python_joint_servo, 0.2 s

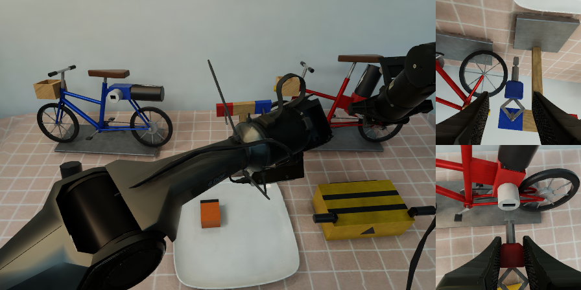R joints 1 109 -85 -8 44 9, 473 -312 137, 44 -10 -89, -7 -99 7, 23. L joints -52 132 -121 41 59 103, 437 -84 144, 70 -1 -71, -9 99 -10, 47. Camera 15 16 541, 70 1 -72, 0 -100 -2
right.servo_j([0.011, 1.907, -1.483, -0.148, 0.766, 0.152])
right.gripper.move(0.023)
left.servo_j([-0.913, 2.311, -2.107, 0.709, 1.037, 1.806])
left.gripper.move(0.047)

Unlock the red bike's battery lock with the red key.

right.servo_j([0.011, 1.915, -1.513, -0.146, 0.772, 0.147])
right.gripper.move(0.000)
left.gripper.move(0.046)
